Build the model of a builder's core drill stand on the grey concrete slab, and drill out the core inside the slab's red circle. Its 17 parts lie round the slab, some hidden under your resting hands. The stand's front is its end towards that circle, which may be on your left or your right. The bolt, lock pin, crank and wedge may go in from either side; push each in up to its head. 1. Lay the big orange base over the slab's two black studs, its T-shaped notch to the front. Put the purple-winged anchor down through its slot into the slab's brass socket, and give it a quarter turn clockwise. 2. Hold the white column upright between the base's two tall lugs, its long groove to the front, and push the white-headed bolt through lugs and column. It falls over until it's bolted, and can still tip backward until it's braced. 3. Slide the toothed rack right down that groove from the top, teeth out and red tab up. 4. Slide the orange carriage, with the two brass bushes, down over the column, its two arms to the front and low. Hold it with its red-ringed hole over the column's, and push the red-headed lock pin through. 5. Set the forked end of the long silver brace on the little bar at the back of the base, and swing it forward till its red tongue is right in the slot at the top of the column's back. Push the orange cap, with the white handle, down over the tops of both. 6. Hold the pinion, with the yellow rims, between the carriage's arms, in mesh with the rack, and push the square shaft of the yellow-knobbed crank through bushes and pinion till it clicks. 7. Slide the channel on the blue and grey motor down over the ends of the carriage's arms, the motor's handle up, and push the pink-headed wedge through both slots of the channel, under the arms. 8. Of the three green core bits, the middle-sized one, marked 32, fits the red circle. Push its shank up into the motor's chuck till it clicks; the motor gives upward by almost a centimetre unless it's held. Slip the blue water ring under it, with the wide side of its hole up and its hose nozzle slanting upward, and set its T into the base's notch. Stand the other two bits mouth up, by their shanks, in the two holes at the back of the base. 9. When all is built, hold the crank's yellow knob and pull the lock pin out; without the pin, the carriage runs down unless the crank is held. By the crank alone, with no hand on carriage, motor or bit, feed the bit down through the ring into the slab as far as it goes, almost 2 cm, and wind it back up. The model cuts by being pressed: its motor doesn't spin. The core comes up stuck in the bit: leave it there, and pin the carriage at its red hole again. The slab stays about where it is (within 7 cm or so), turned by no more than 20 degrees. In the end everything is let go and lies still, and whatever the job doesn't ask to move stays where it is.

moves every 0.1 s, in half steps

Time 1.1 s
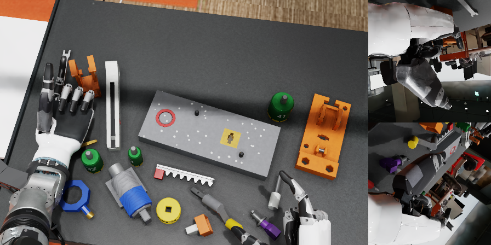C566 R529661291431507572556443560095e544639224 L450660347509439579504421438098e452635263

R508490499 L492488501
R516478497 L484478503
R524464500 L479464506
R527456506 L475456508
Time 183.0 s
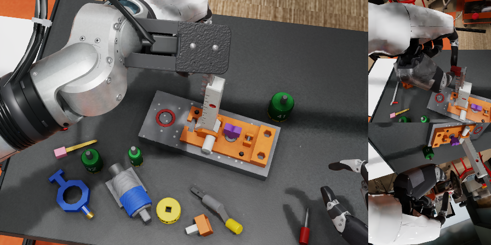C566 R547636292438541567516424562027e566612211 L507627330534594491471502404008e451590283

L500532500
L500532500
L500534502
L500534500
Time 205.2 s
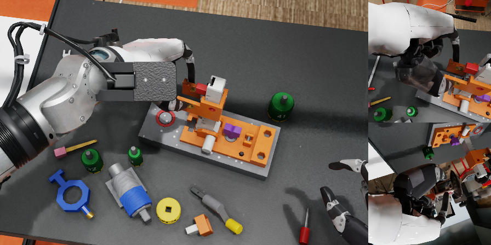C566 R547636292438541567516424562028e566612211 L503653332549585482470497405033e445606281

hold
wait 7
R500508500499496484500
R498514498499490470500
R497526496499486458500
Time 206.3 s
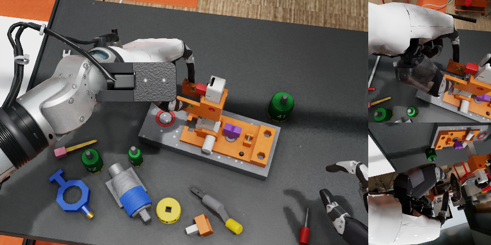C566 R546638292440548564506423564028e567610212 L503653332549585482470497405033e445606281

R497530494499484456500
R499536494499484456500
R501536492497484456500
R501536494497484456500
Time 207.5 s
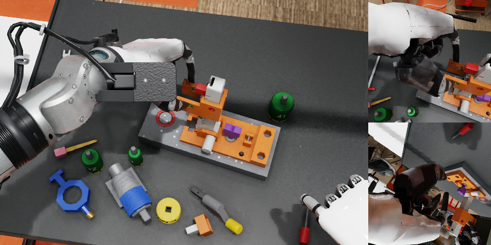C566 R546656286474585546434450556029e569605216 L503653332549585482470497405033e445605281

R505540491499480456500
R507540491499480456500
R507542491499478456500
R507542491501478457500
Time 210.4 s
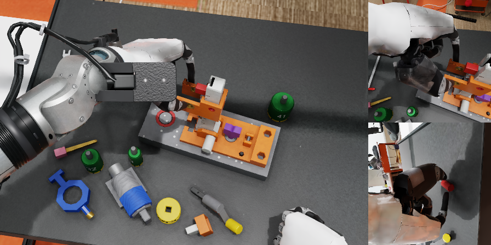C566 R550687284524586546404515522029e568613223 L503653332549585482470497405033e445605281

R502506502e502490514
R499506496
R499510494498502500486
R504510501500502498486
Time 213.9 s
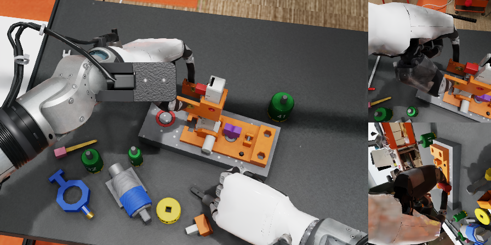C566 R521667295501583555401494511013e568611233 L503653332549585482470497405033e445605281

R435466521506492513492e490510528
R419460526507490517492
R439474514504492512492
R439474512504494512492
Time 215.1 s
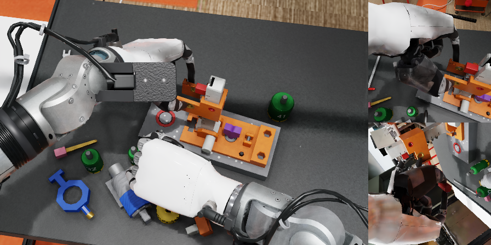C566 R490654304478576561404473499013e559619246 L503653332549585482470497405033e445605281

R457474511505496507492
R463474510505496507492
R469476509505496505492
R473480509505496505492
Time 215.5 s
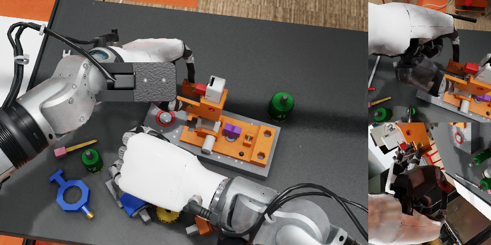C566 R486652305476575561404471498013e556620249 L503653332549585482470497405033e445605281

R473480507505496505492
R475480506505498505492
R475478506505498505492
R475478508505496505492e491494518
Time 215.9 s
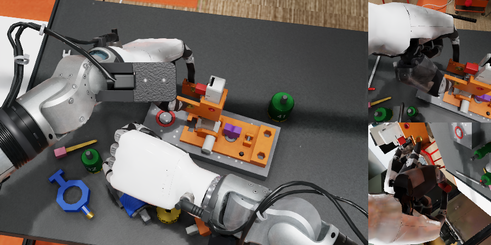C566 R483651306474574562405469497013e555621250 L503653332549585482470497405033e445605281

R481480505505496503492e494492515
R484486503
R488486500
R488486502
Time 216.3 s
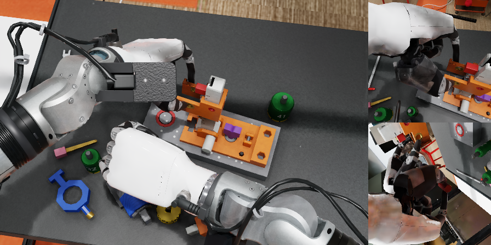C566 R482650306474574562405469497013e555620251 L503653332549585482470497405033e445605281

R488484502
R488484502
R492488501
R494490501
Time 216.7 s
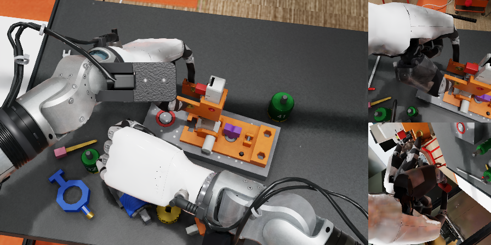C566 R481649307473574562405469496013e554620252 L503653332549585482470497405033e445606281

R496492501
R498494500
hold
hold
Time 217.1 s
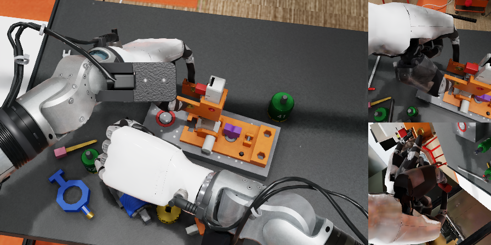C566 R481648307472573562405468495013e555620251 L503653332549585482470497405033e445606281

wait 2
R522500500500508514492
R547500502500516526492
R567506501502524534492
R571508500502524536492
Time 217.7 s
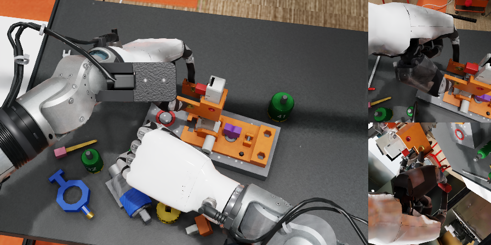C566 R489650306468570564412454505013e558622244 L503653332549585482470497405033e445606281

R571508498504524536492
R567506503503524532492
R549504504502518522492
R539504506501514518492
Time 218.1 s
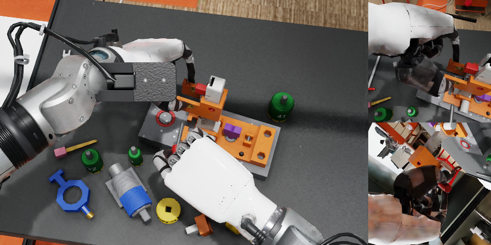C566 R499651306464562569423439515013e560624235 L503653332549585482470497405033e445606281

R535506504501512516492
R537512504500512514492
R531510503500510512492
R522510500499508508492
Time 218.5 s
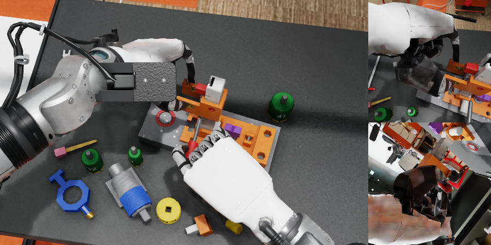C566 R504651308464558573429432519013e560625232 L503653332549585482470497405033e445606281

R514510502497504505492
R509510507
R508510509
R506510509496500501492
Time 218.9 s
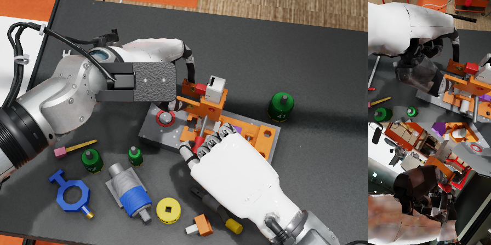C566 R506651310464558573430431520013e560625233 L503653332549585482470497405033e445606281

R505510507
R502508502
R502508498
R499506496
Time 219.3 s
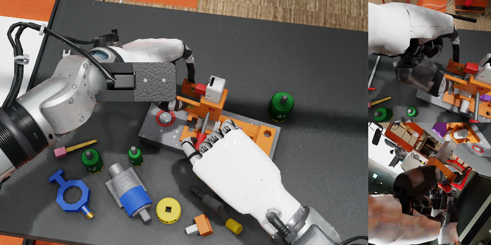C566 R507651311464558573431431521013e560625234 L503653332549585482470497405033e445606281

R499508496
R499508496
R499506496
R499506496
R499506496
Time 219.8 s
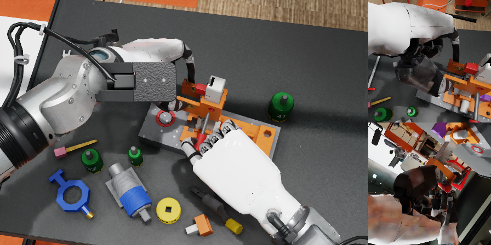C566 R507652311464558573431431521013e560625234 L503653332549585482470497405033e445606281

R499504496
R500504498
hold
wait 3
R502500500504506501492
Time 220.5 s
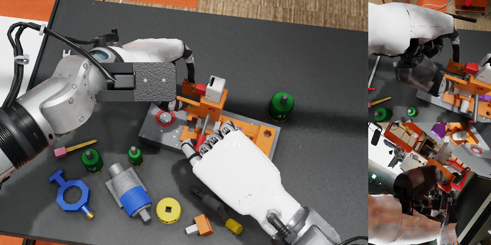C566 R507652310464559572431431521013e560625234 L503653332549585482470497405033e445606281

R502500502506508501492
R501496506508508501492
R501494508506504499492
R501498508
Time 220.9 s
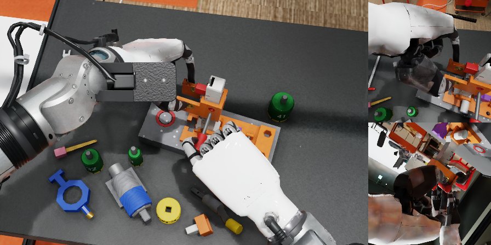C566 R507652311466557575433430522013e559627233 L503653332549585482470497405033e445606281

R503500508
R504498510
R501496508
R500496510
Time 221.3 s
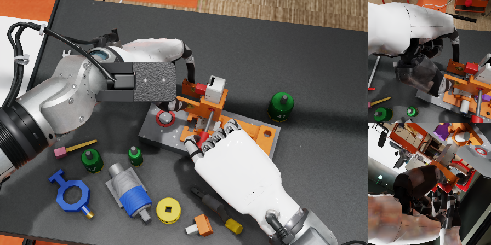C566 R508653312467557575432430523013e559627233 L503653332549585482470497405033e445606281

R502496510
R501496508
R503496508
R503496506
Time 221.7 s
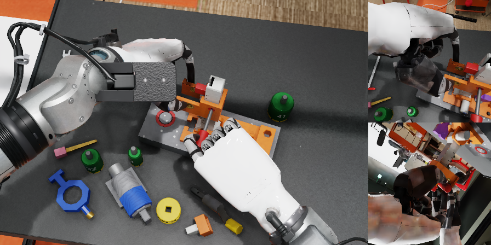C566 R508652312466556575432430522013e558627234 L503653332549585482470497405033e445606281

R501496506
R501496504
R501498504
R501498504
R501498504
hold
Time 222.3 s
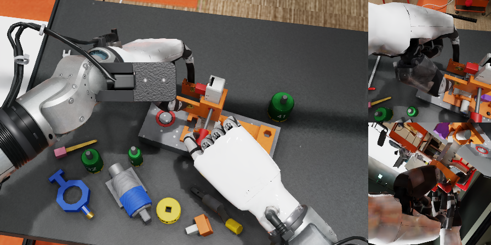C566 R508652313466556575432430522013e558627234 L503653332549585482470497405033e445606281

hold
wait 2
R503498506
R504498510
R506500513
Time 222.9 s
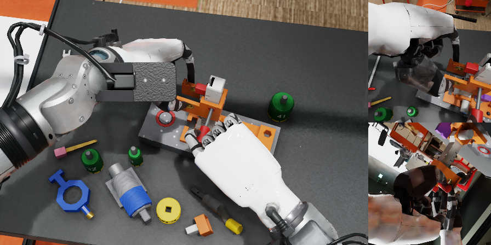C566 R508652314467556576432430522013e558627235 L503653332549585482470497405033e445606281

R506500513
R504500510
R503500504
hold
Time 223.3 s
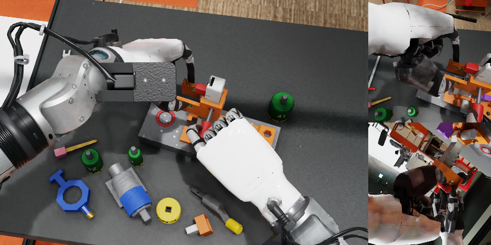C566 R509652316467556576432430522013e558626236 L503653332549585482470497405033e445606281

hold
hold
R503500506
R506498511
R507498517
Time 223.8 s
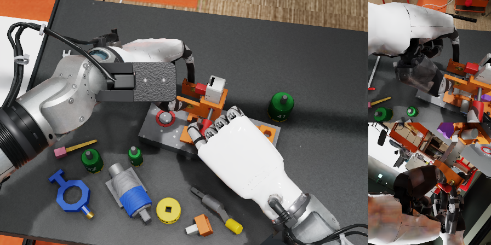C566 R509652317466556575432430522013e558626237 L503653332549585482470497405033e445606281

R507500517
R507500517
R507500517
R506500511
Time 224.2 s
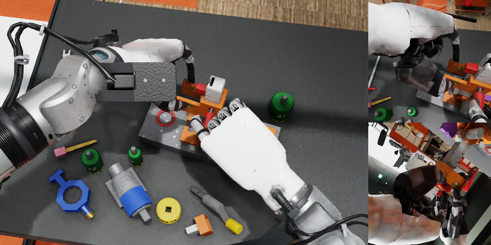C566 R510652320466556575432430522013e557626240 L503653332549585482470497405033e445606281

R506500511
R506500513
R506500513
R506500511
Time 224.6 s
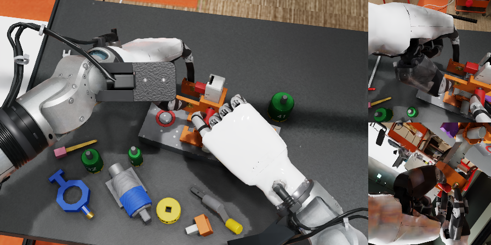C566 R510652321465556575432430521013e556626241 L503653332549585483471498404033e445606281

R505500507
R505500505
R505500505
R505500505
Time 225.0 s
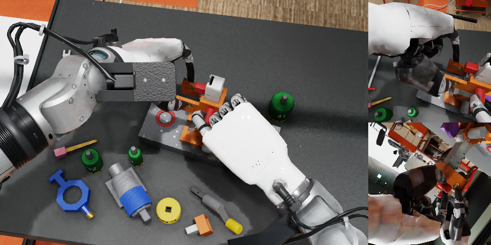C566 R510652321465556575432430521013e556626241 L503653332549585483471497404033e445606281

R505500505
R505500503
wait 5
R500500500
R497502496500498500492
R497502496500498500514
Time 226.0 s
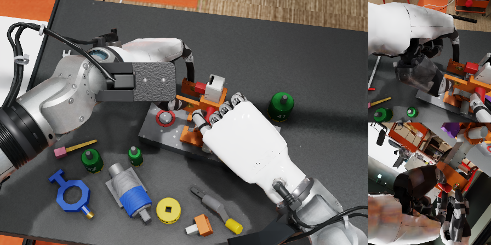C566 R511652321466556575432430521013e556626242 L503653332549585483471498404033e445606281

R497502496500498500511
R498502498500498500507
hold
hold
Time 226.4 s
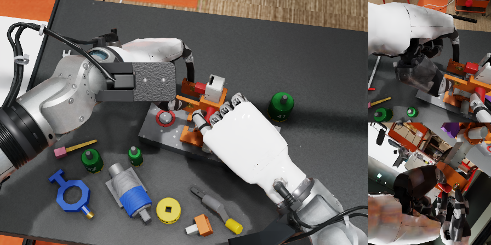C566 R511652321465556575432430521014e556626242 L503653332549585483471498404033e445606281

hold
R499500496500500500515
R501498492500500500515
R503486479500498502510
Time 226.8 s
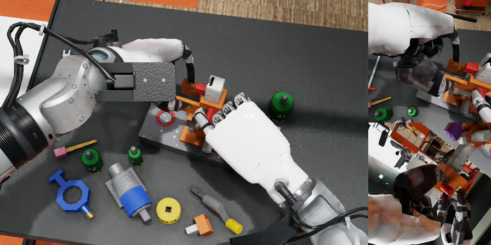C566 R512652321467557576431431522023e557625241 L503653332549585482470497405033e445606281

R501478469
R504470465
R502468463
R498476474
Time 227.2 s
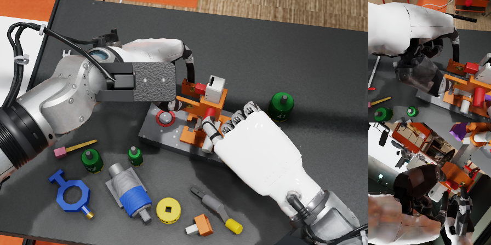C566 R514649316467557575431431522024e560623236 L503653332549585482470497405033e445606281

R492484487
R491492493
R493496493
R493496493
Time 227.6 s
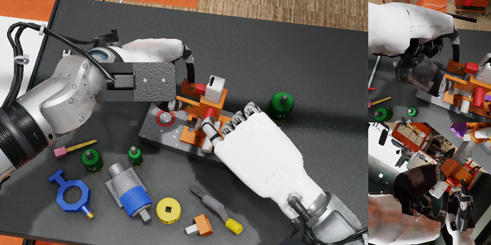C566 R514648316467556576432430522024e561623235 L503653332549585482470497405033e445606281

R495498495
R495498495
R495498495
R495500497
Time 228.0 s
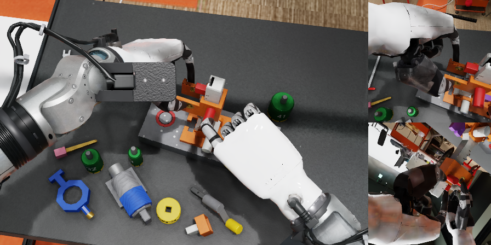C566 R514647315466556575432430521024e561623235 L503653332549585482470497405033e445606281

hold
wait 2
L500500500500498500514
L500500500500498500510
L500500502500498500509
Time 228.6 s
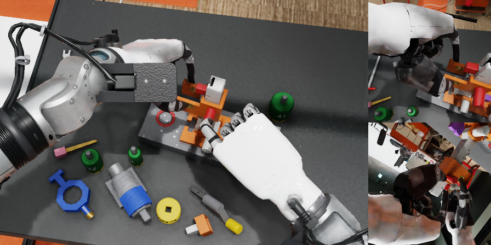C566 R513647315465556575432429521024e561623235 L503653332549586483471497404033e445606281

hold
hold
hold
L498498502502500500515
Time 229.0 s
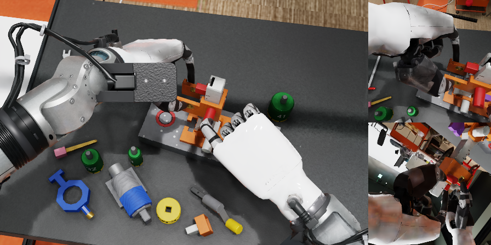C566 R513647315465556575432429521024e561623235 L503653332549585482471497404035e445605281

L498496502502500500515
L495482505502500500509
L489468506
L485458509
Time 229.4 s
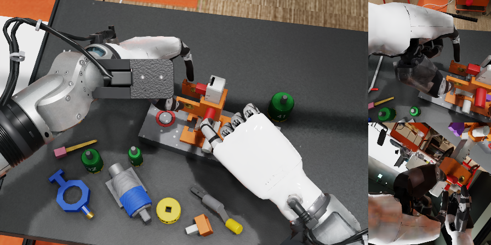C566 R513647315465556575432429521024e561623235 L501651332548586482470497405043e444604281

L485454509
L493468505
L497482505
L501492504
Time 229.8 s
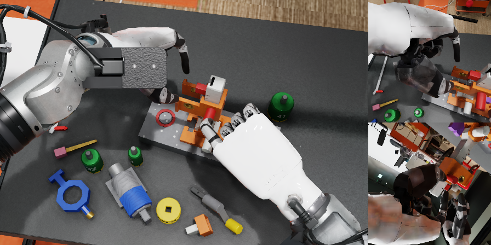C566 R513647315465556575432429521024e561623235 L500647332548586482470496405043e443602281

L501492504
L501492506
L501492506
L499492504
L500494502
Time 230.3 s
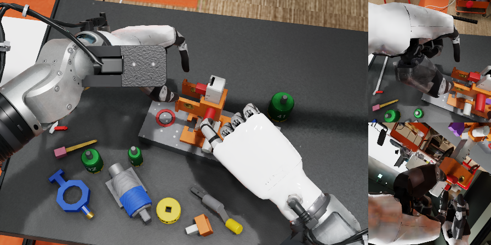C566 R513647315465556575432429521024e561623235 L500646333548586482470497405043e443602281

hold
hold
hold
hold
L472512505502496510479
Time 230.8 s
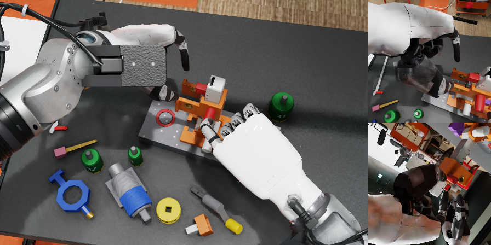C566 R513647315465556575432429521024e561623235 L500646333549586483471497404042e442602281

L444522507505492519479
L436528507506490523491
L432538505505490528500
L429548502503490528500
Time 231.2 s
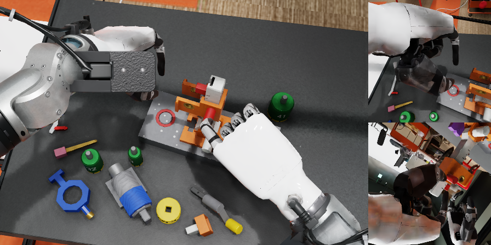C566 R513647315465556575432429521024e561623235 L491649334540591487476497403028e439601280

L419554501503488532500
L439542500502492524500
L441540500502492524500
L433544501502490526500
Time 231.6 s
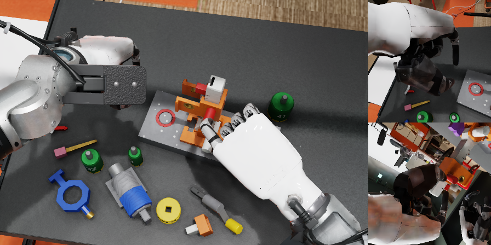C566 R513647315465556575432429521024e561623235 L481655334528596490482495402028e437601279

L417552502503486530500
L437540500504490524500
L437538500504490524500
L431542499504490526500
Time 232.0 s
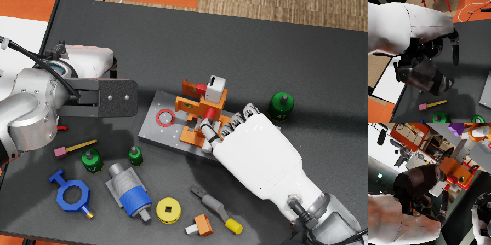C566 R513647315465556575432429521024e561623235 L471661334516598493488495401028e435602278

L415550498505488532500
L435536499504492524500
L437536498504490524500
L431542499504490526500
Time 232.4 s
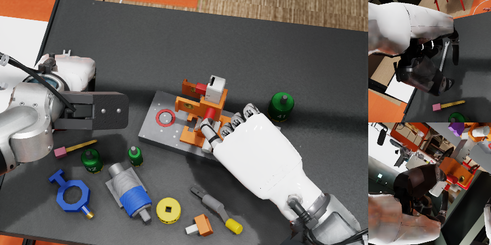C566 R513647315465556575432429521024e561623235 L462667333505600496494496400028e434604277

L418550497505488530500
L437538498506492523500
L447536499505492519500
L455536499503494518500
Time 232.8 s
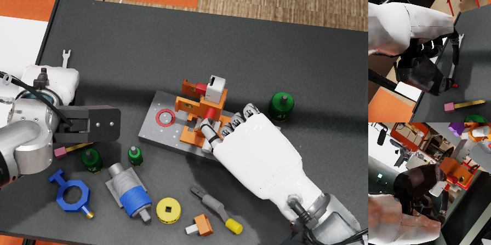C566 R513647315465556575432429521024e561623235 L454673333495600498499498400028e434607276

L459538497503494516500
L461532498502496514500
L465526498502496514500
L473518498502500512500
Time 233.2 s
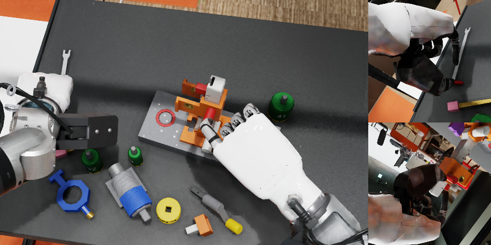C566 R513647315465556575432429521024e561623235 L450678333490600499503500400028e435610276

L479518497500500510500
L481522497499500508500
L479524497499500506500
L481524495499502506500
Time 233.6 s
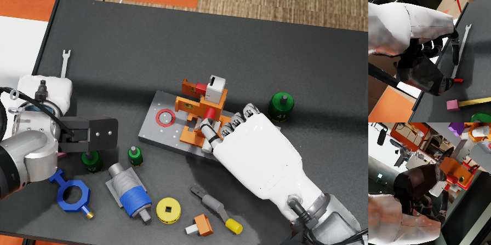C566 R513647315465556575432429521024e561623235 L449680333489599499503500400028e436612276

L483524497501502506500
L488518498501502506500
L486512498501502506500
L488506498499502506500
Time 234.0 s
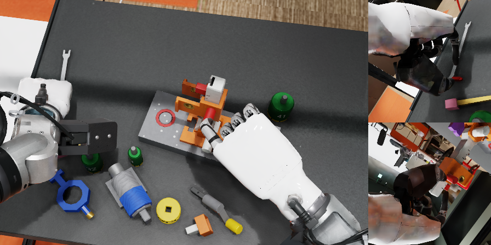C566 R513647315465556575432429521024e561623235 L449682333489599500503500400028e436613276

L489506496499502506500
L485508496499500506500
L487506496499500506500
L488506498
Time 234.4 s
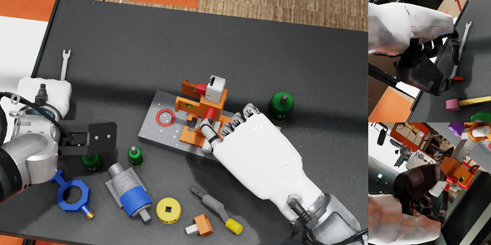C566 R513647315465556575432429521024e561623235 L448682333488599500503500400028e437613276

L493506495
L495504497
hold
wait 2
L500512498
